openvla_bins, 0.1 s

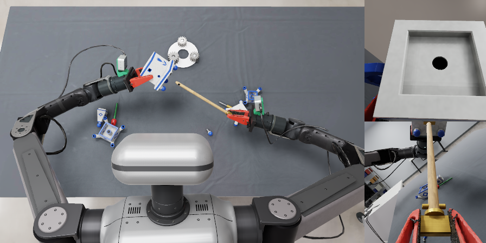R 177 -24 1029, -97 -24 1, 15 -56 82, 24. L -107 -165 981, 94 -25 -25, -8 55 -83, 70. Camera 1142, 1 -31 -95

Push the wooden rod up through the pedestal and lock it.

127 127 128 128 128 128 0 128 128 128 128 129 128 73
